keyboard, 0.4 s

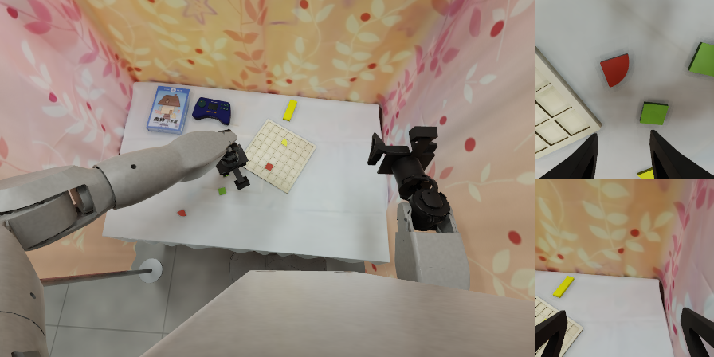R 310 591 280, 2 38 92, 100 0 -2, 89. L -122 888 306, -3 100 4, -89 -1 -47, 40. Base. Head 0 74. Camera 942, 0 96 28, 100 0 0

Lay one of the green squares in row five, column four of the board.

R> x1 L> a33 f20 s21 k3 e7 l1 B 0 0 0.2
